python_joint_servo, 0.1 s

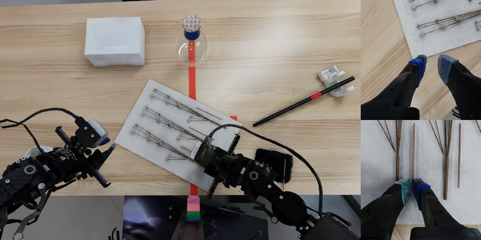R joints -4 30 -43 89 9 19 -30, 181 -31 18, 26 49 -83, 88 -47 0, 1. L joints -1 -79 47 108 -50 -10 15, 212 194 119, 39 -41 -82, -72 -69 0, 15. Camera 146 -4 701, 20 5 -98, -1 -100 -6
right.servo_j([-0.070, 0.518, -0.758, 1.559, 0.160, 0.323, -0.528])
right.gripper.move(0.001)
left.servo_j([-0.011, -1.376, 0.816, 1.883, -0.877, -0.168, 0.257])
left.gripper.move(0.015)

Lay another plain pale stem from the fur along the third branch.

right.servo_j([-0.072, 0.520, -0.757, 1.554, 0.160, 0.327, -0.519])
right.gripper.move(0.000)
